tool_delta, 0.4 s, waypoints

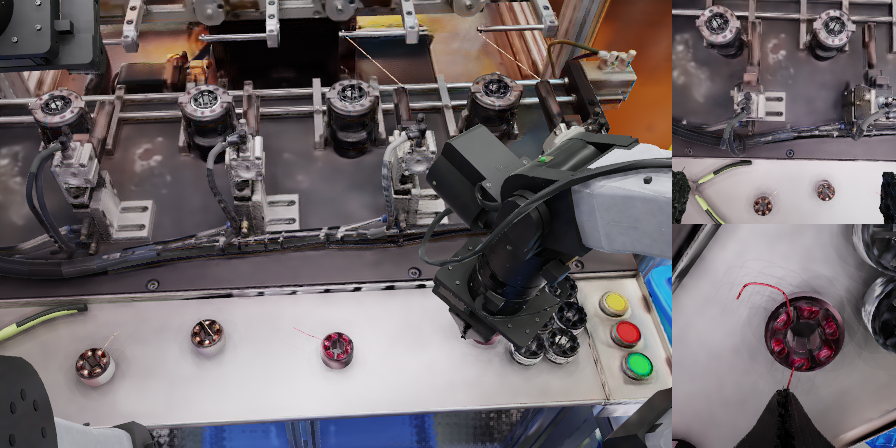R 140 578 294, -10 99 5, 72 11 -69, 2. L -230 302 380, -2 87 50, 100 -2 6, 94. Camera 622, 0 80 60, 100 0 0

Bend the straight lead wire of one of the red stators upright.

R504498508501500500498 L500500500
